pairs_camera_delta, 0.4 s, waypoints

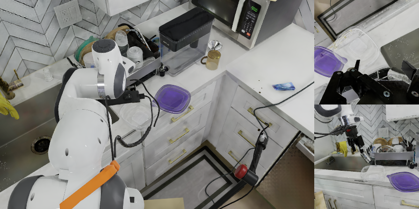R -148 -9 1079, 3 49 87, -99 12 -3, 89. Camera 1026, 0 -62 -78

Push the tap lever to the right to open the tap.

position x=-168 y=-52 z=+21 rotation rx=+1.7 ry=-11.3 rz=-9.1
